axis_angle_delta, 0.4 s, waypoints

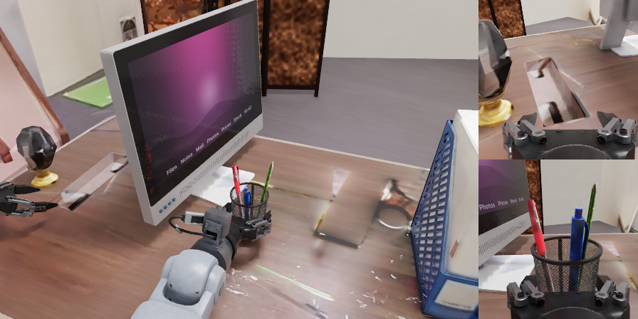R 602 -186 66, 94 23 -25, 24 -97 0, 81. L 353 261 43, 87 -5 -49, -6 -100 -1, 89. Camera 53 -554 637, 67 50 -55, 59 -80 0

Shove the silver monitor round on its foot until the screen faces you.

right position: 0.0 0.0 0.0; rotation: -0.33 0.37 0.87 0.1; gripper: 7.6
left position: 3.0 -15.4 0.0; rotation: -0.02 0.71 -0.71 6.3; gripper: 9.0
